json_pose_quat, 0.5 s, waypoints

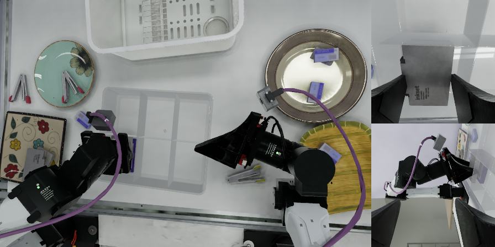R 268 -133 190, 36 93 0, -1 1 -100, 79. L 228 121 48, 37 -1 -93, -6 -100 -1, 60. Camera 298 -197 707, 2 20 -98, 1 -98 -20
{"right": {"position": [0.268, -0.133, 0.190], "rotation": [0.696, -0.694, 0.137, -0.126], "gripper": 0.079}, "left": {"position": [0.228, 0.121, 0.048], "rotation": [0.000, 0.981, -0.031, 0.191], "gripper": 0.060}}

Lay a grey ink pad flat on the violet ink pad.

{"right": {"rotation": [0.694, -0.695, 0.136, -0.130]}, "left": {"position": [0.226, 0.122, 0.038], "rotation": [0.001, 0.981, -0.032, 0.191], "gripper": 0.072}}
